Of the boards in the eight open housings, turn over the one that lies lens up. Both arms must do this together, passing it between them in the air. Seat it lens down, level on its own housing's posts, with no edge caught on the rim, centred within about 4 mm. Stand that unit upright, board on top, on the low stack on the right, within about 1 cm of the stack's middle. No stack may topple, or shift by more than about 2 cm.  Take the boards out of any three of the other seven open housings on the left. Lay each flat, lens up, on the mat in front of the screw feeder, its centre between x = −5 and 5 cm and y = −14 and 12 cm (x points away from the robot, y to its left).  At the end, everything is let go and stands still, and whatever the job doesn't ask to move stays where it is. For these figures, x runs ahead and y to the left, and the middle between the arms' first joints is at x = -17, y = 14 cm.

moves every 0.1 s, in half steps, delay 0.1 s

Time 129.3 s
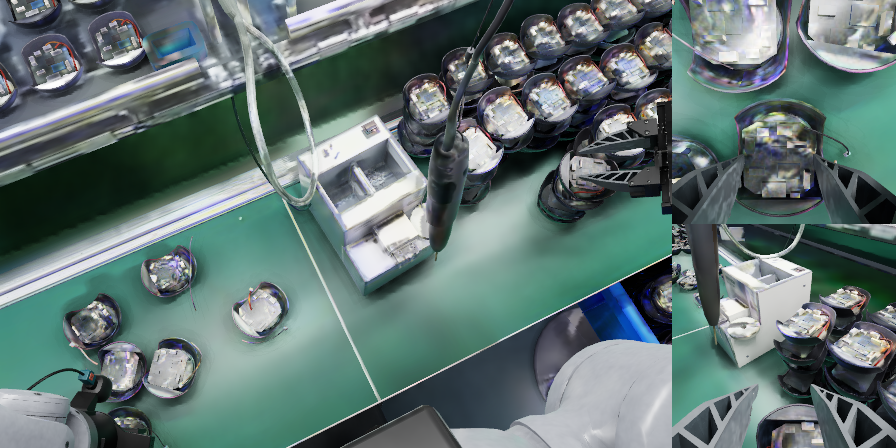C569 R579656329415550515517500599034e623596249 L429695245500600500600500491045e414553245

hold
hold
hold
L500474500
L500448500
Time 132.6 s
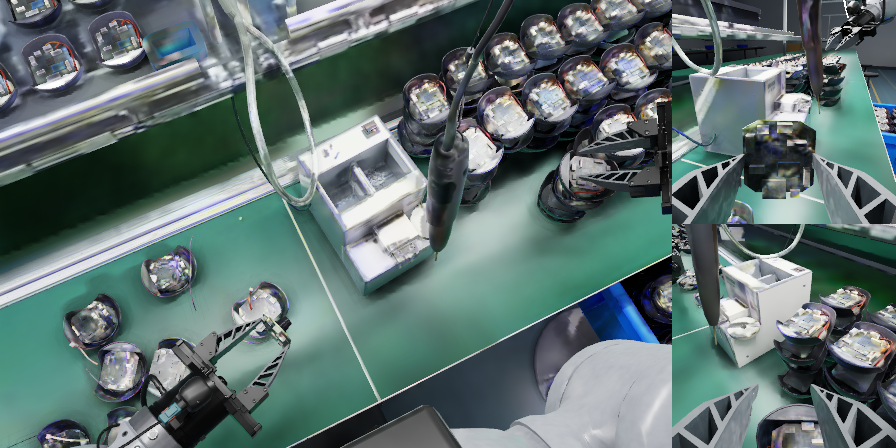C569 R579656329415550515517500599034e623596249 L483669278568517572573500431045e394594222

L509492507521496492490e502552476
L511486509531492489490
L508496505519494494490
L504504498
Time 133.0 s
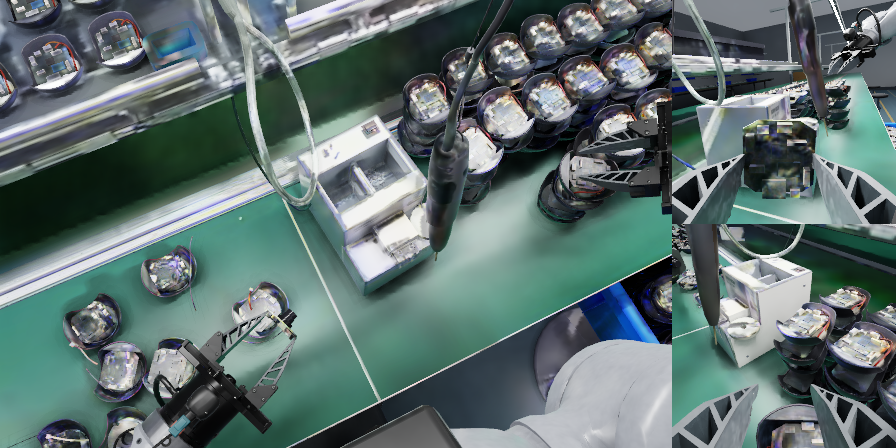C569 R579656329415550515517500599034e623596249 L485667280565501576575508435045e395603219

L500500502
hold
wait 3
R495502493496504504500e501500494
R483504474484516515500e499502472
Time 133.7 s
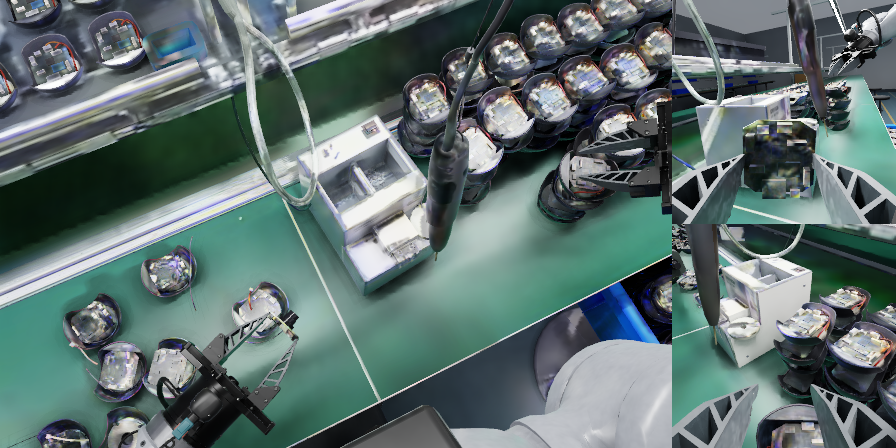C569 R579656329414549515518501598034e623596246 L485668280565500576576508435045e395605219

R467510448469532529500e496502439
R453512425454546542500e491500409
R445508410440556552500e481496388
R440500401432560559500e469488372
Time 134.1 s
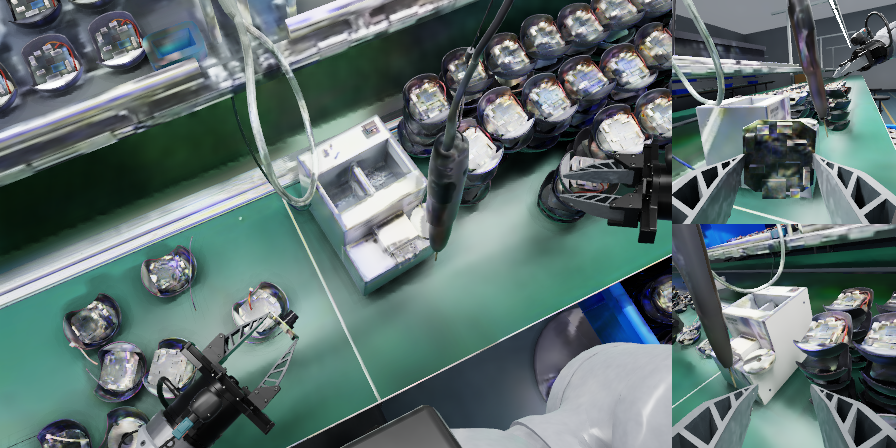C569 R571656320410533527538531587034e621596235 L485668280565500576576508435045e395605219

R435492403425562563500e453480367
R431480411423560565500e441472369
R427464422427552565500e432468379
R430452439437544564500e426466396
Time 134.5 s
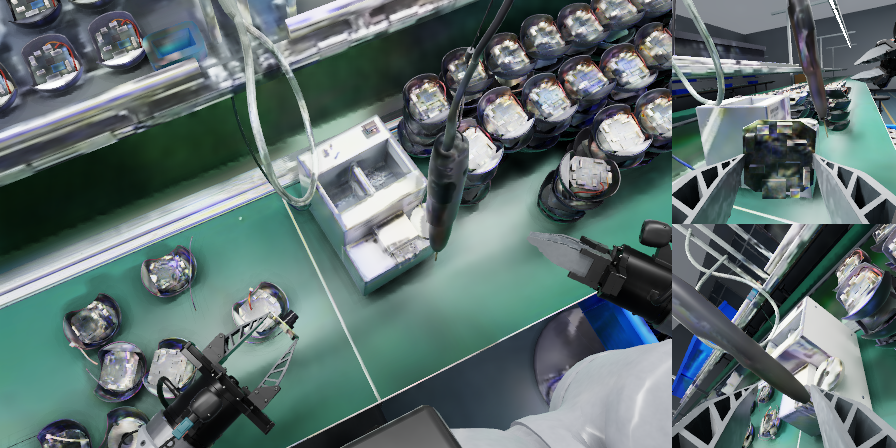C569 R557653302416515553538585537034e612592211 L485668280565500576575508435045e395605219

R438446458452534555500e430470417
R453452471466524543500e444476440
R471468485481514526500e463484464
R488488495493506511500e483494486
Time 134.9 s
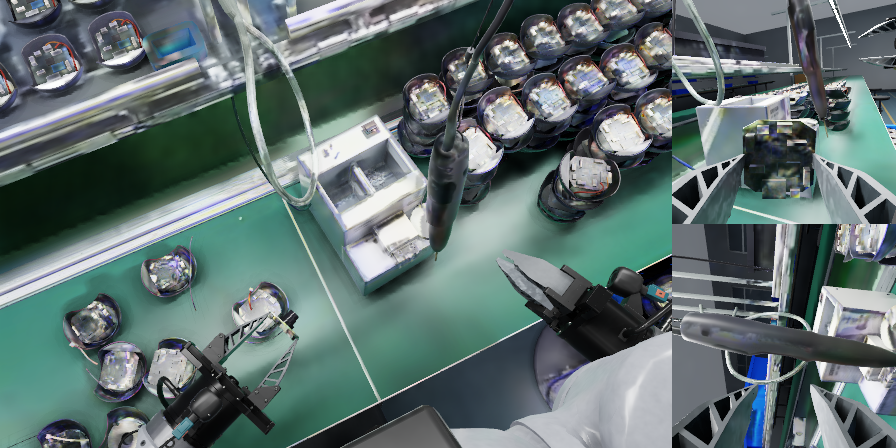C569 R545643294426505567507600501034e600587196 L485668280565500576575508435045e395605219

hold
hold
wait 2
R494504499500498502500e502508500
R476516496497492506500e504530504
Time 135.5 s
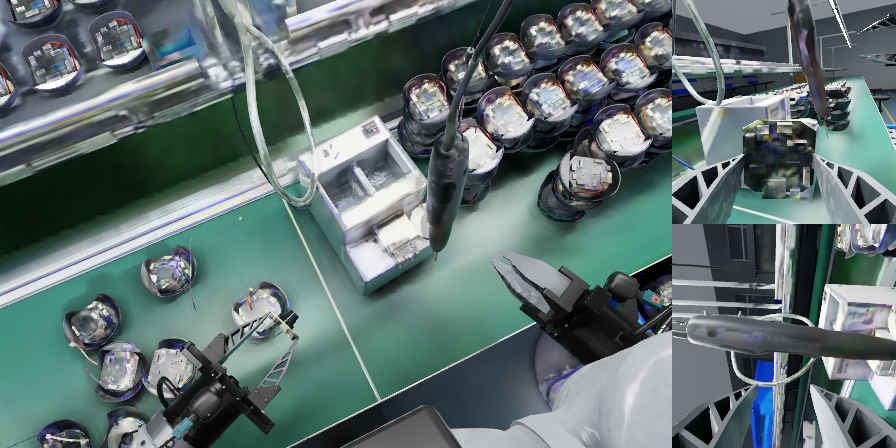C569 R545642294426504567505600500034e599589195 L485668280565500576575508435045e395605219

R450534493497484510500e507560511
R423544490497474512500e508590519
R399550488497466514500e507612531
R383550486499458514500e503624547
